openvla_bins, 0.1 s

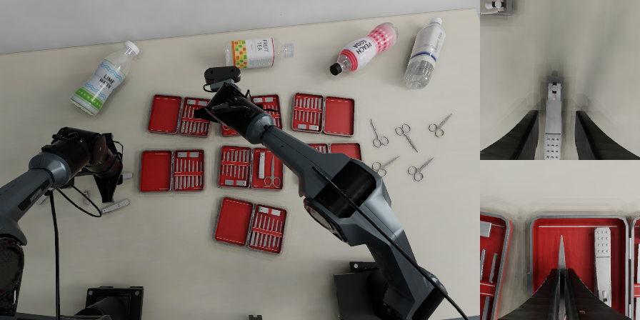R -28 -125 723, -2 -11 99, 100 -8 1, 5. L -317 36 697, -16 26 95, -12 -96 25, 28. Camera 702, -1 -24 -97

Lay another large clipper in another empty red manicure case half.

128 128 128 128 128 128 0 128 128 128 128 128 128 70
